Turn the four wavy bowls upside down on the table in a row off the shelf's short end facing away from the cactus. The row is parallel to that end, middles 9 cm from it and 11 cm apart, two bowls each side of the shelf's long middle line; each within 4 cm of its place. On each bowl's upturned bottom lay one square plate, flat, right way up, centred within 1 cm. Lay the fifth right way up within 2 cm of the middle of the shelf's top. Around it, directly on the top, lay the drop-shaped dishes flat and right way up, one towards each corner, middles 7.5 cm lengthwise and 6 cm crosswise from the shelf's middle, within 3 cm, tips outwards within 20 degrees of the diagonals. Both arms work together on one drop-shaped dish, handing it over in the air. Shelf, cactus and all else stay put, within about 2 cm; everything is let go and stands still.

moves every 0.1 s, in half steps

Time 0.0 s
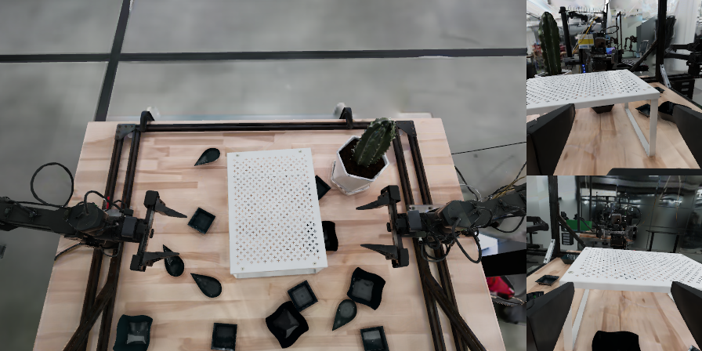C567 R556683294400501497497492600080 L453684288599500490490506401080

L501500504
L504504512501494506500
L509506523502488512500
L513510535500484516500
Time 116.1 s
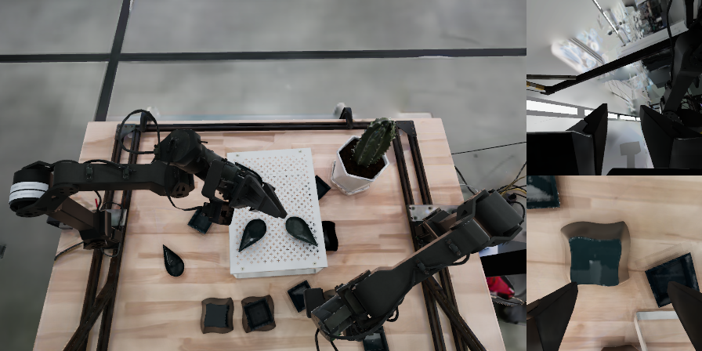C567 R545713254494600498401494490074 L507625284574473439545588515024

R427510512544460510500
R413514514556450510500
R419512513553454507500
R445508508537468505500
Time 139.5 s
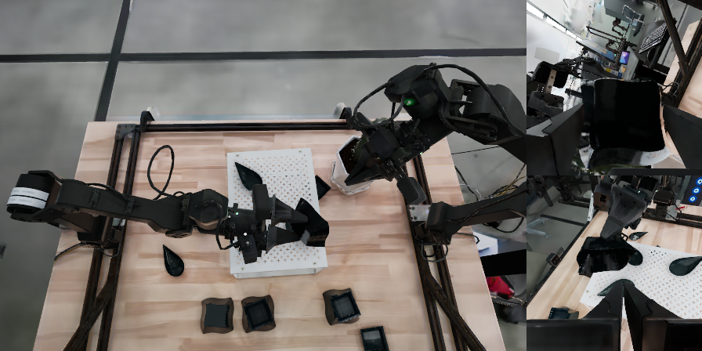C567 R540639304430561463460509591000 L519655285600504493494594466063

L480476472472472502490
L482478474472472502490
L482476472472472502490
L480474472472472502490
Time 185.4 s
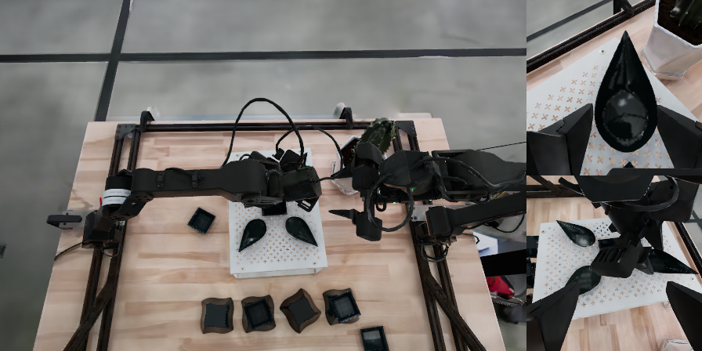C567 R536660305427567513513494599071 L518684327537577553582499443049

L502528500
L502534498
L500528498
L500520500
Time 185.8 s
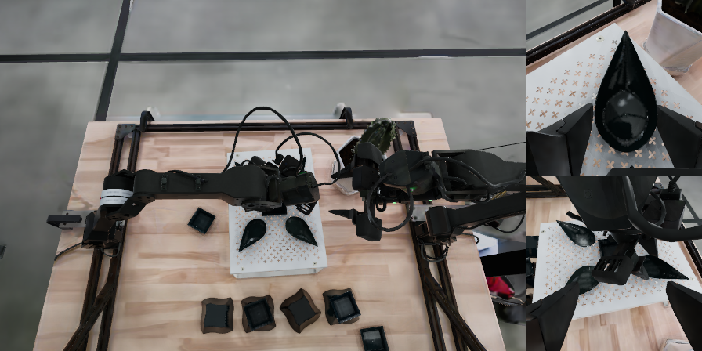C567 R536660305427567513513494599071 L518690326537577553582499443049

L500514502
L500508500
L500506500
L500504500500498500514
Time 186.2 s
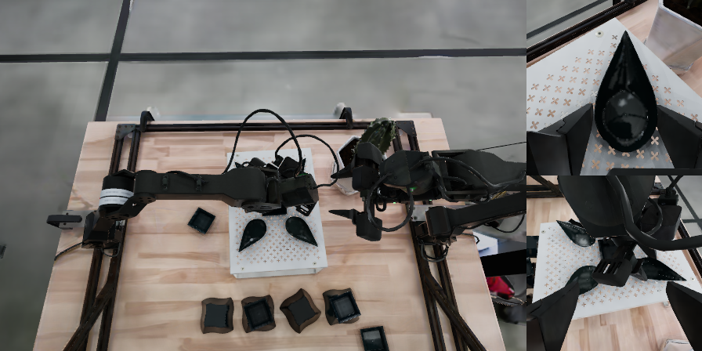C567 R536660305427567513513494599071 L518691327537577553582499443049

L500502500500498500513
L500500502500500500511
hold
hold
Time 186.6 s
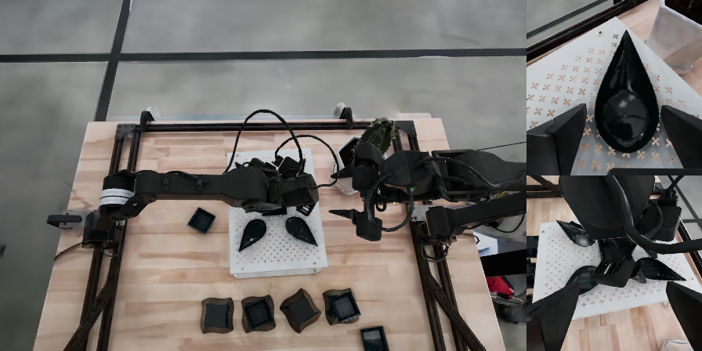C567 R536660305427567513513494599071 L518691327537577553583499444060

hold
hold
L495480495
L490460487
L477446479503508492500
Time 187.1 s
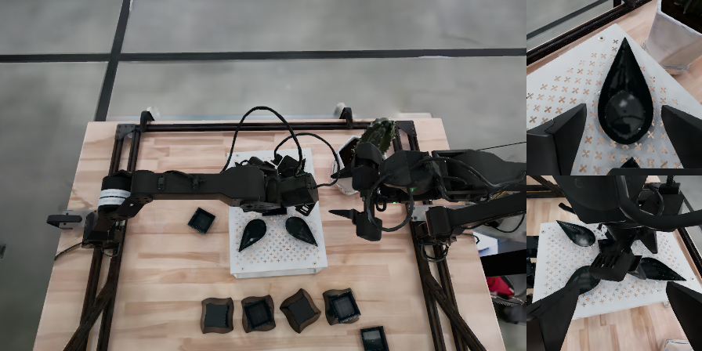C567 R536660305427567513513494599071 L516686325538576552582498443060

L466444472506518483500
L453448466509522481500
L442450462508522483500
L462470475505512489500
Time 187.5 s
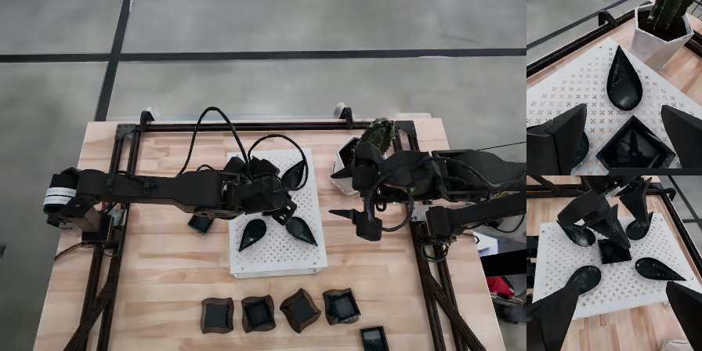C567 R536660305427567513513494599071 L508676318554568550573492432060

L489490493
hold
hold
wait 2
R497506492502494498500
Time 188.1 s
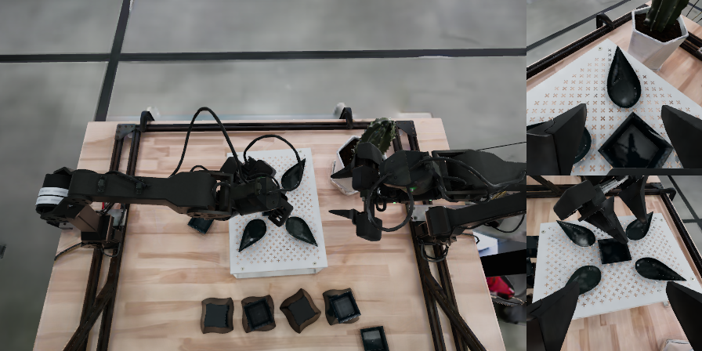C567 R536660305427567513512494599071 L507675318555568549572491432060

R489522467505482491500
R484544429510464483500
R484568395517446474500
R492588368522430469500
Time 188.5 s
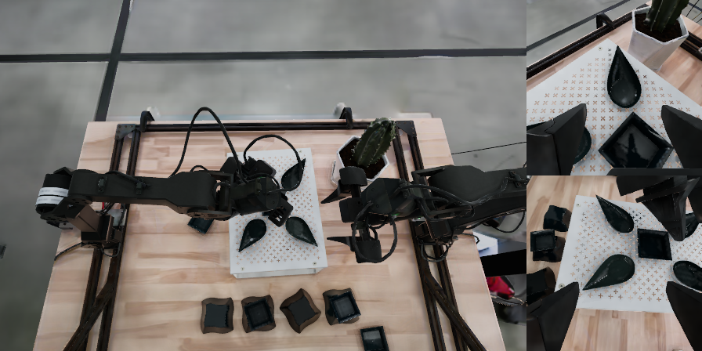C567 R534670290435576499482486597071 L507675318555568549572491432060

R509602345526416466500
R532610334528408466500
R558616333528404466500
R583616339528402468500
